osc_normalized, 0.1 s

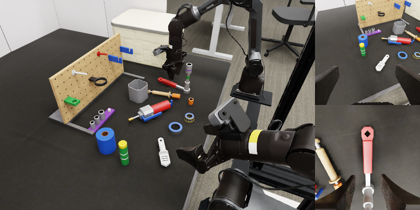R 320 -254 66, -3 2 -100, -26 -97 -1, 44. L 100 260 245, 82 -25 -52, -34 -94 -8, 100. Camera 50 620 639, 29 -71 -64, -93 -38 1

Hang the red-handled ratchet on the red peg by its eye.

[-0.003, 0.001, -0.068, 0.000, 0.000, 0.000, 0.11, 0.000, 0.000, 0.000, 0.000, 0.000, 0.000, -1.00]
